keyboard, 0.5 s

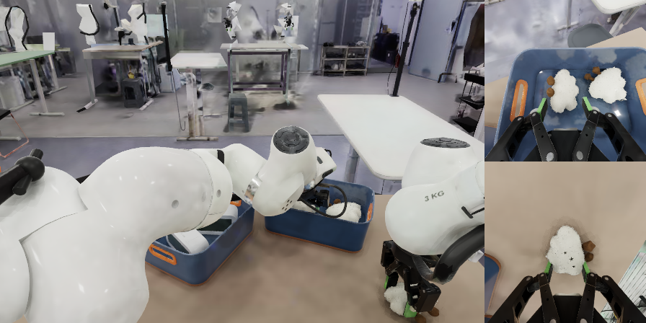R 318 535 473, 0 100 0, 16 0 -99, 58. L 169 498 768, 22 79 58, 93 0 -36, 74. Camera 556, 0 43 90, 100 0 0

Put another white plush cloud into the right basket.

R> a18 r77 w37 k2 q10 l1 x41 L> a55 r79 s2 k2 q2 x1
